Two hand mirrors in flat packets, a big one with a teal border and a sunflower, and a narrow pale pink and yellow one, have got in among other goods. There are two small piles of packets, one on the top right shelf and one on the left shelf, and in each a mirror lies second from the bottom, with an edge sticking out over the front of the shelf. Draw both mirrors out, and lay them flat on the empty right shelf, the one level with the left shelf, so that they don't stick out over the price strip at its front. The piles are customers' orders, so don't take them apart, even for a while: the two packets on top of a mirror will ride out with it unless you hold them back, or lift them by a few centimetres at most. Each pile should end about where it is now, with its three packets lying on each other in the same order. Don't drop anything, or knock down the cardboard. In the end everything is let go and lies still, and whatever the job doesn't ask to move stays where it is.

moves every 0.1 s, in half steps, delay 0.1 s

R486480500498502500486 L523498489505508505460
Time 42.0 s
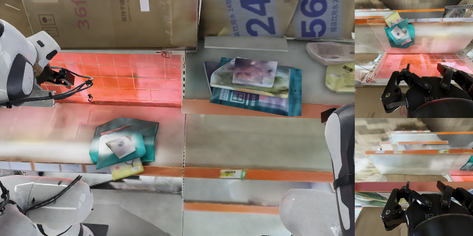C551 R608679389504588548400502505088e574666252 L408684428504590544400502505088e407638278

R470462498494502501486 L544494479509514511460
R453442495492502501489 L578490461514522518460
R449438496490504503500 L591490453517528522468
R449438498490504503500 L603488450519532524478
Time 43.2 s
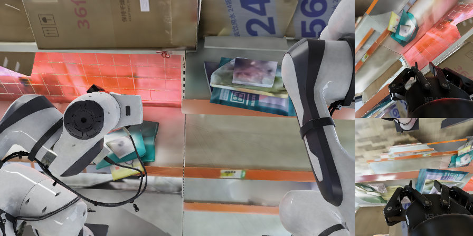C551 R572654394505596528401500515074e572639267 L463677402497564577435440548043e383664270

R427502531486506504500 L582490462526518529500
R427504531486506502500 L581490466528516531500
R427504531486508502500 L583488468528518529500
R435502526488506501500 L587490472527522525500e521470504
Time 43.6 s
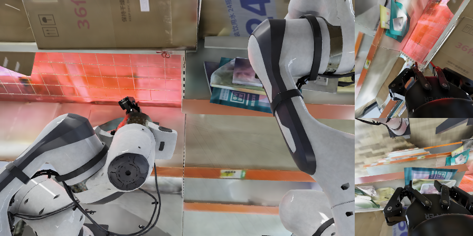C551 R559655400504598520402500519074e570632275 L478675395496549587455421542043e383661272

R442500523490504501500 L590492475527524523500e526474501
R467500514494502503500 L598496480527526521500
R488500503 L599496486528526519500
L602496496530528515500
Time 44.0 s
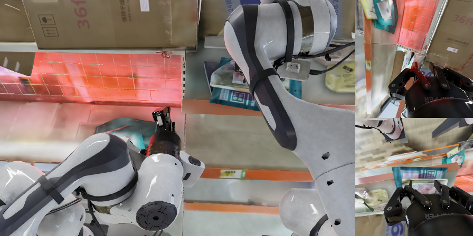C551 R551656403503599515402500521074e568627281 L498673390508531595476408532043e389657270

L605498500528532513500
L607498500527534511500
L607498500527532511500
L605498502529532511500
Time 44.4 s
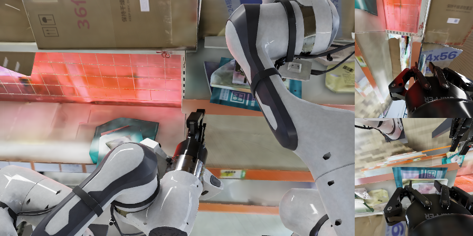C551 R551655402503599515402500521074e568627281 L520673389529513595492402516043e405661265

L605496502529532511500
L585498502521526508500
L566498500517520506500
L532498496508510503500
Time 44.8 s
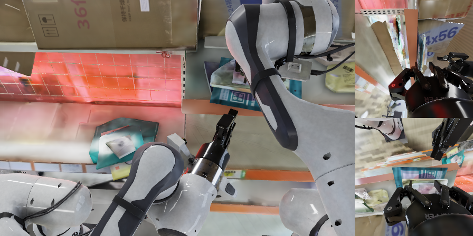C551 R551655402503599515402500521074e568627281 L538672390546501589500400501043e423672261

L508500497
L498502498
hold
hold
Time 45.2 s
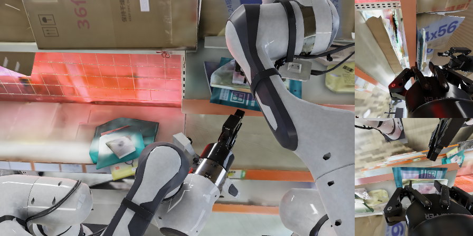C551 R551655402503599515402500521074e568627281 L539672390547499588500400499043e428675261

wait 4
R500518502492502501500 L510500517
R498536504486502502500 L522500536500502500500
R497548510484502504500 L532500549
R497544512488502503500 L534500548
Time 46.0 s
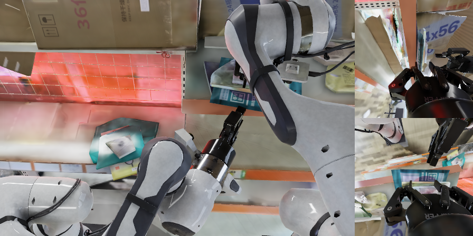C551 R551662403502600507402500522074e568625283 L542672396548500588500400500043e434675263

R498540504494500501500 L526500535
R498538502496500500500 L521500526
R498526502 L512502515500500500460
R500514502 L507502507500502500460
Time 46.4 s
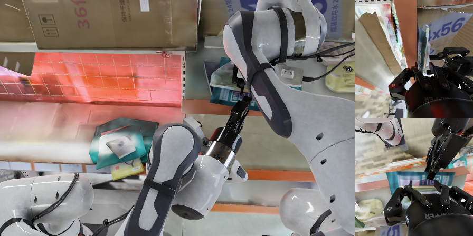C551 R551669403501600503402500522074e568624285 L546672402548500588500400500040e445676266

R500506502 L504502498500502500461
R500510500 L500502498500500500471
R501508508 L500500498500500500480
R501502512 L500500498500500500481
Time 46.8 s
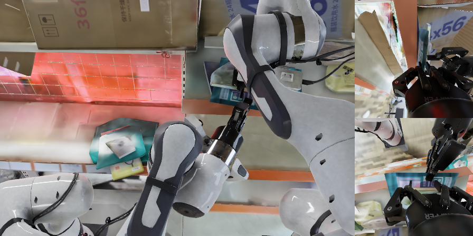C551 R551671403501600503402500522074e569624285 L546672402548500588501400500019e445676266

R502498514 L496500484500500500481
R504498514 L493500471500500500481
R503498512 L486500453
R501498508 L484498448
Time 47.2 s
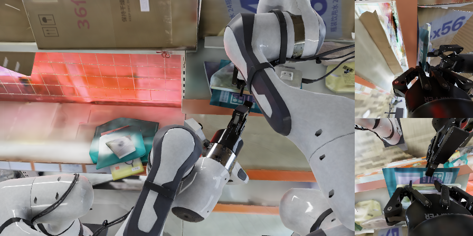C551 R551671405500600503402500522074e568623286 L545673397548500587500400500019e439675264

R501498508 L483498438
R503500508 L482498430
R505500507 L479498420
R503502508 L475498420
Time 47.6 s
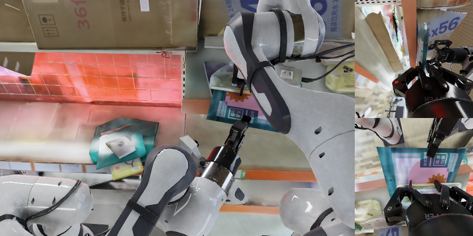C551 R551671405500600503402500522074e568623287 L542673383549500587500400500019e422672261

R503502506 L477496422
R503504506 L479496424
R503504506 L483498438
R503502506 L486498449
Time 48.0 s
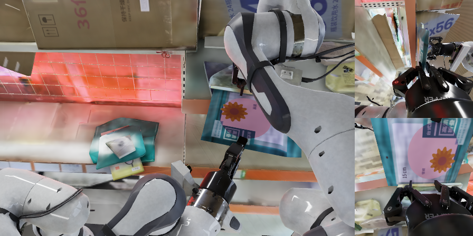C551 R552672406500600503402500522074e568623287 L537672367549500587500400500019e405670262

R500500504 L495498476
R502500504 L501500494
R502500504 L502498504
L504498502
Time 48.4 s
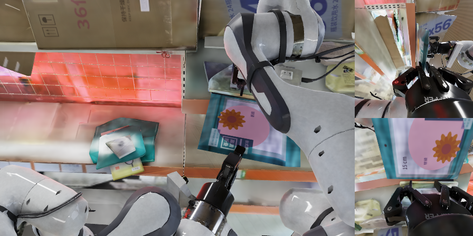C551 R552672406501600504402500522074e568623287 L536672364548500588500400500019e399669263

L504498500
hold
hold
hold
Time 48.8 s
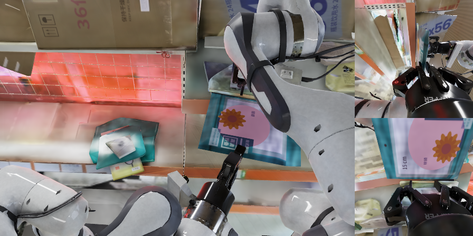C551 R552672406501600504402500522074e568623287 L537672364548500588500400500019e398669263

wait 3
L474500487500496500490
L451498474500492500490
L425500458500490500490
L416500455500490500490
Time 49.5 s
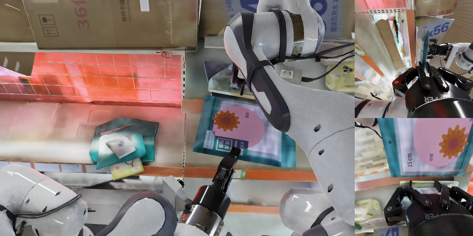C551 R552672406501600504402500522074e568623287 L529672359544500590500400500019e390669266

L419510463500488500490
L428520466500488500490
L459570481498492500490
L483612494496496498490e498494504
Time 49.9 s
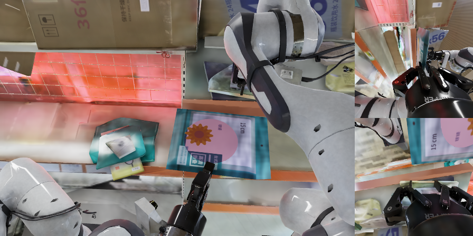C551 R552672406501600504402500522074e568623287 L515677352538501592501400501019e376669272

L507638511496498498490e536490482
L514632514496498500490
L532620529494498501490
L545614543494496499490
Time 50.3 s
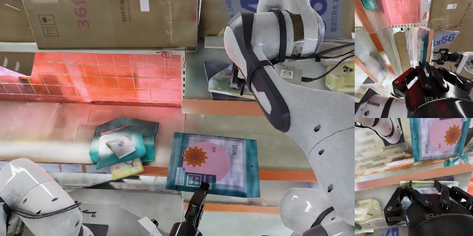C551 R552672406501600504402500522074e568623287 L517705355537505593501400505019e385670268

L570594564492496499490
L581580575492498501490
L588564580494500501490
L584564579494498499490
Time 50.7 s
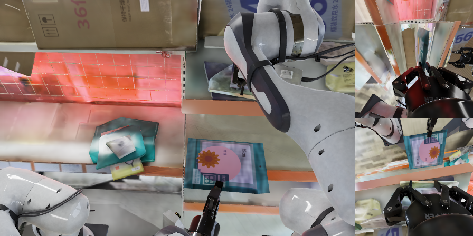C551 R552672406501600504402500522074e568623287 L532723370535511593502401512019e412676261

L585562577496498498490
L587562576494498501490
L586562579492498501490
L584562579492498499490
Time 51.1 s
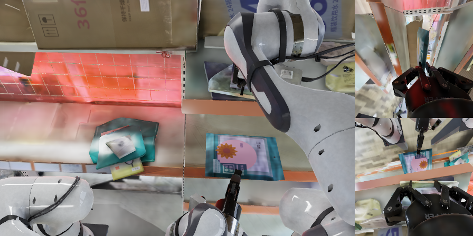C551 R552672406501600504402500522074e568623287 L549736387533516593502401516019e442686264

L578560578494498499490
L569560576494498501490
L550550565
L537538554496500500490
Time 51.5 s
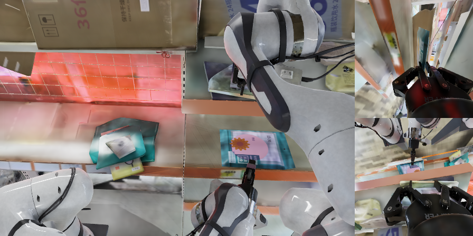C551 R552672406501600504402500522074e568623287 L563749403531521593502402522019e463692275

L524534548496500498490e547510541
L522538548494498499490e547508543
L522534552
L522532550496500500490
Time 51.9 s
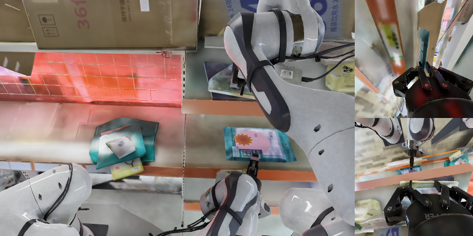C551 R552672406501600504402500522074e568623287 L568756414530524592501403525019e473696283

L512524531
L508514515
L504506504486500504514e523442523
L502508504471500509507e538388546
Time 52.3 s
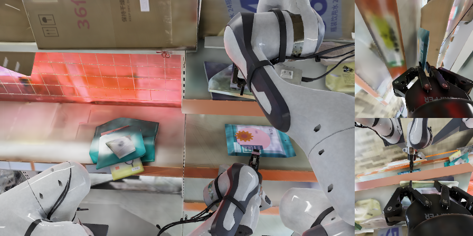C551 R552672406501600504402500522074e568623287 L570760419531526591503404527019e479692291

L503514510459498513514
L504514516461498513507
L502530502467500512512
L501528494473502511506
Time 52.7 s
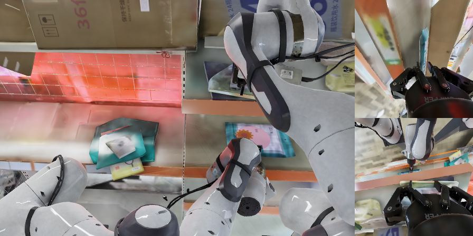C551 R552672406501600504402500522074e568623287 L570764421527553581510415552034e485671304

L499506476483500506509
L499496458488500503500
L497496460
L494500481
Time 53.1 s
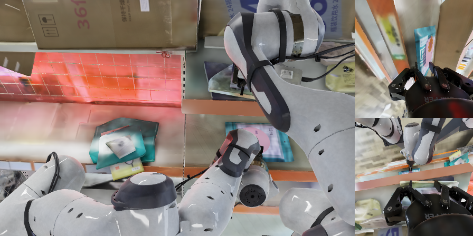C551 R552672406501600504402500522074e568623287 L571763415525561575513421560044e485661311

L496502504
L498504502
L500502496
L500502496
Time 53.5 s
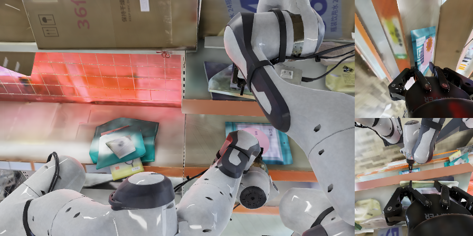C551 R552672406501600504402500522074e568623287 L570764415525561575513421560044e484660310

hold
hold
hold
L494478481
L487458461
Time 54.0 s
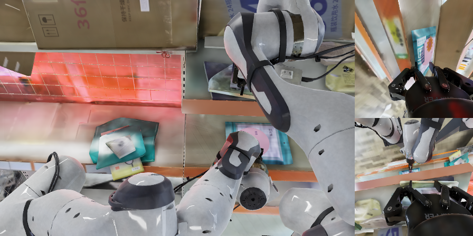C551 R552672406501600504402500522074e568623287 L570763415525561575513421560044e482657308

L461446442498492496500
L437452441493484491500
R496476486502498498460 L414482456488474483500
R493452473504496498460 L404502471485468478500
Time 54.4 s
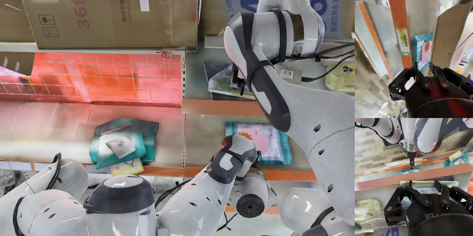C551 R552671406501600504402500522071e569624285 L560754404522563575500424564044e474649302

R481452460515484492461 L401514479483466478500
R473476457525474487471 L406510475483466476500
R469496459528470483481 L404508475483466476531
R469498461528470483491 L404508475483468478531
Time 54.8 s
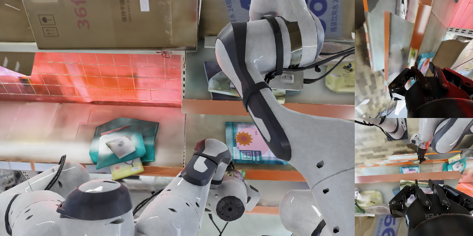C551 R545663397509597521400509503031e571633274 L537757399514569571466436569051e463642296

R472492467526472485500 L402510473483468478528
R470492465528472485500 L404508473483466476519
R468498466528470485500 L404508473483466476510
R468502466528470483500 L404510475483468476500
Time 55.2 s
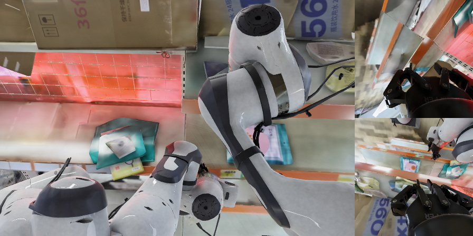C551 R539661390513591540403520487031e576644263 L520759395509574566441450564075e455636295

R467520474526472481500 L407508479483466478500
R463532478526474479500 L409506482482466480500
R460556487527476475500 L416502490480466482500
R459568491527476473500 L419500495478466482500
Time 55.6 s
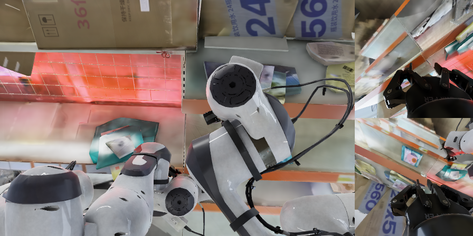C551 R531667385517579559412539473031e583656254 L501760392505581559420468551075e446628299

R457580495525478471500 L422496507476464487500
R455582495525480473500 L429494510475464489500
R453584495525480473500 L433492516475466491500
R453584495525478473500e519532490 L436490520473466491500
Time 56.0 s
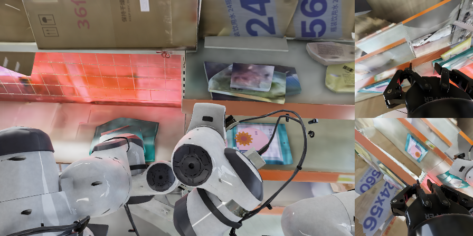C551 R521683384523562575428563470031e588666250 L486759394499589545406484531075e437618310

R455588497523478473500e515522494 L436488522473466491500
R456590499523478473500 L438488521473466493500
R460600505525478473500 L438490521473466493500
R462602506527478475500 L438490521473466491500
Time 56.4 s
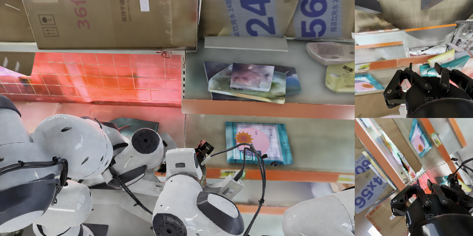C551 R512702383521543588449581472031e589672248 L472757400495596527400493506075e428612321

R467612510525476475500 L440488521473468489500
R469614510523476475500 L442488523473468491500
R471616513523476475500 L442486523473466491500
R469616514525476475500 L443486525473466491500
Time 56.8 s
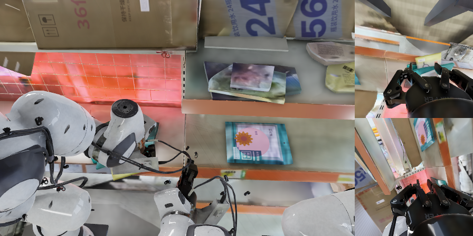C551 R505726384511524596472594479031e585683247 L460754405498600507402499480075e422610325

R463618512525474477500e464586500 L452490520477474493500
R459616513525474477500e464594506 L465494514483482494500
R441606515522472479500 L489500505492492497500
R424596519520472482500 L496502500
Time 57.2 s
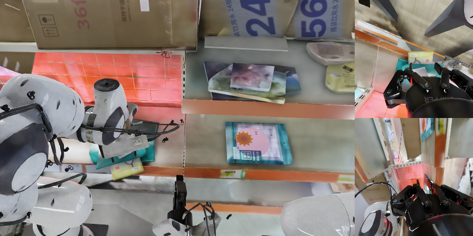C551 R496751385494508600492599492031e579702249 L452753409502600495406500465075e421610328

R400576524517472488500 L504502496
R390562525511474493500e417558534
R376536525505476495500e383498532
R366522528502476498500e364472538 Le511502495
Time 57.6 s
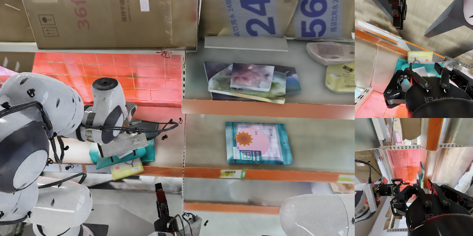C551 R476765388475499597500600501031e567717255 L452753408501600495406500466075e421610328

R387516529500482500500 Le511502495
R418512520500486500500
R466502500502492502500
R492496497
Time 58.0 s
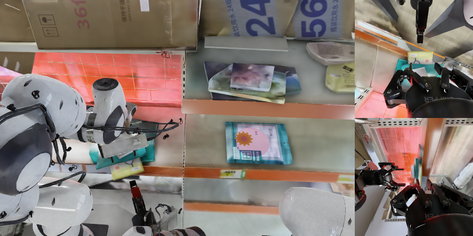C551 R457768392465501594500600499031e551714260 L452753408502600495406500466075e422610328

R504494504
R502496502
R502496502
R502496502
R502496502
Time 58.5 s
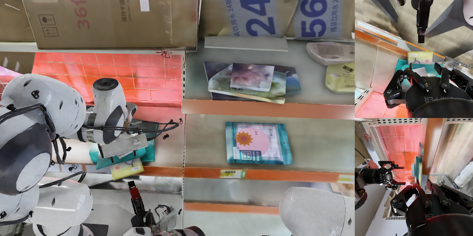C551 R458768392466500594500600500031e551714260 L452753408501600495406500466075e422610328

hold
hold
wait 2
R492498521 L500520502
R485498542 L502542504500504500500
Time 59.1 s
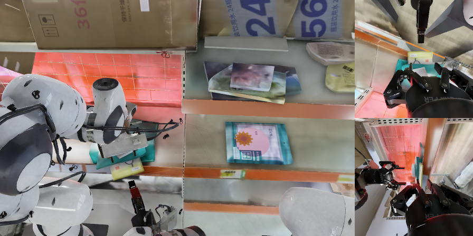C551 R458767393466499594500600501031e549714262 L452753408501600495406500466075e423610331

R480500555 L502556504
R478502551 L500550504
R480502537 L498538504
R484502532 L500536502
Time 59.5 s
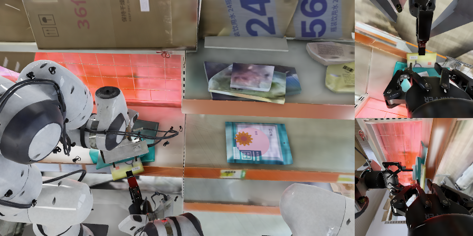C551 R455767403466500594500600500031e542714266 L452763408502600495405500468075e425609342

R490502519500500500469 L500528502
R495500509500502500469 L500516502
R500500496500500500472e482464502 L500508502
R502498496500500500482e478456505 L502510500
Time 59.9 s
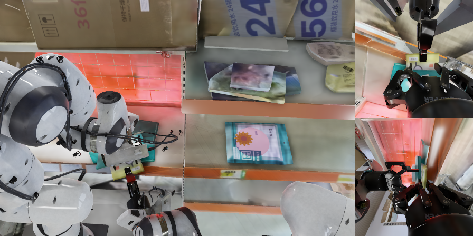C551 R454768406466500594500600500009e538713269 L452767409502600495405500468075e425610349

R498498500500500500491 L499510506
R496498502500502500492 L495506513
R504500485502500500492e492466499 L496500515
R510500469e495444491 L497500510
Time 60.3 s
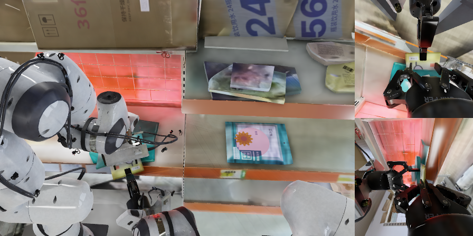C551 R454768406466499594500600501008e536707269 L452768410502600495405500468075e425610351

R513496456 L499502506
R515494456 L497502506
R522496443e518444478 L496504504
R526496429e521430475 L498502504
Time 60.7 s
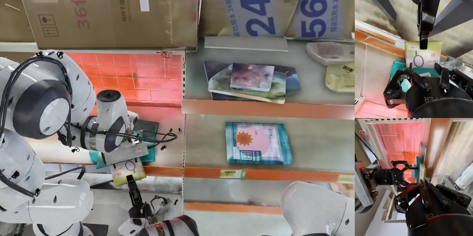C551 R457768397466500594501600501008e538699265 L451768411501600495405500468075e425610352

R525494421 L498502504
R523494425 L498504504
R527498424 L498506504
R527498420 L498506504
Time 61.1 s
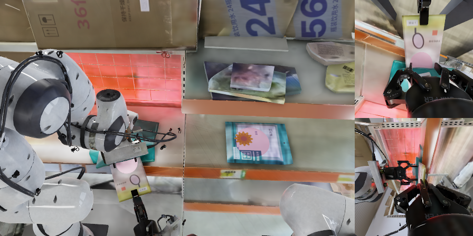C551 R463768381466499594500600501008e545689260 L451768412501600495405500468075e425610353

R525496423 L498504504
R523494425 L498504502
R519496437 L500506500
R516494446 L500506500
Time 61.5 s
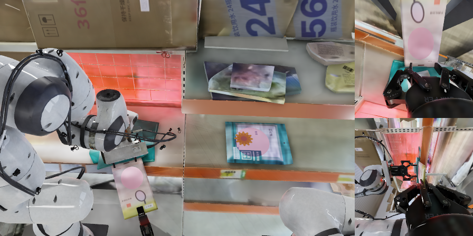C551 R468768366466500594501600500008e553683256 L451769412501600495405500468075e425610354

R507494473
R499496490
R494496499
R494496497
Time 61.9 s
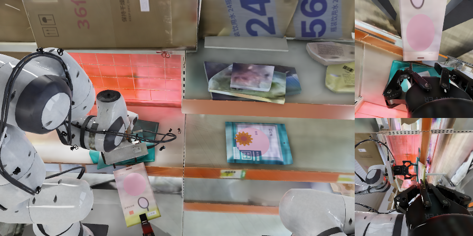C551 R470767364467500594501600501008e555681255 L451769412501600495405500468075e425611355

R493496493
R493496495
R496496496
hold
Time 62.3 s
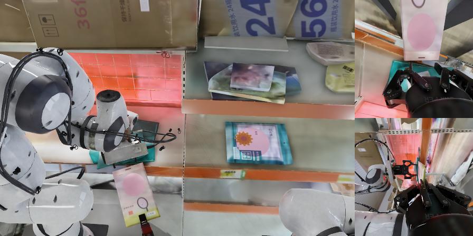C551 R469767363466500594500600500008e555680255 L451769412501600495405500468075e425611355

hold
hold
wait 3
R524490501498504500492 L500476496
R547480503496506500492 L499454490
